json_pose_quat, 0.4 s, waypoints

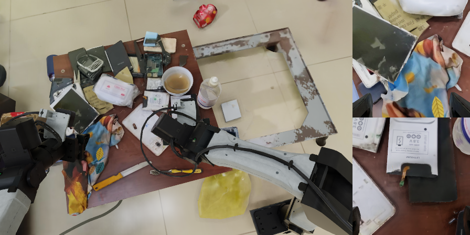R 336 -72 76, 51 -9 -86, -13 -99 2, 96. L 376 250 131, 54 -26 -80, -43 -90 0, 71. Camera 146 12 768, 31 -9 -95, -25 -97 1
{"right": {"position": [0.336, -0.072, 0.076], "rotation": [0.030, 0.962, -0.062, 0.266], "gripper": 0.096}, "left": {"position": [0.376, 0.250, 0.131], "rotation": [0.069, 0.925, -0.209, 0.308], "gripper": 0.071}}

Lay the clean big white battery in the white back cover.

{"right": {"position": [0.346, -0.073, 0.085], "rotation": [0.035, 0.953, -0.080, 0.289], "gripper": 0.097}, "left": {"rotation": [0.068, 0.926, -0.208, 0.308], "gripper": 0.072}}
